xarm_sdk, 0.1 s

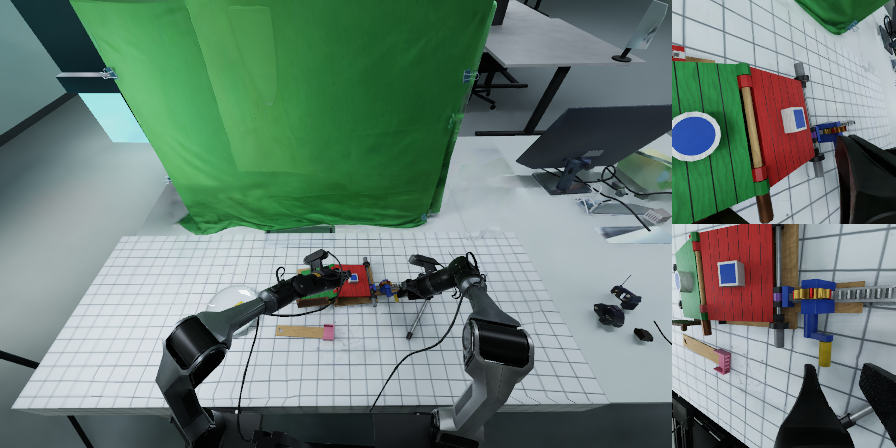R 346 -245 93, 12 51 -85, 12 -86 -50, 39. L 385 -51 136, 52 -60 -61, -10 -75 65, 0. Camera -58 -43 899, 65 2 -76, 2 -100 -1
right.set_servo_cartesian([345.7, -245.1, 93.1, -149.6, -9.3, 2.4])
right.set_gripper_position(336)
left.set_servo_cartesian([385.2, -50.7, 135.7, 133.0, -26.5, 18.3])
left.set_gripper_position(0)

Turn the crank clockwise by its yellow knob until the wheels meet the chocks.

right.set_servo_cartesian([344.8, -244.8, 91.8, -149.4, -8.8, 2.4])
right.set_gripper_position(344)
left.set_servo_cartesian([381.5, -16.4, 140.3, 137.7, -24.7, 12.5])
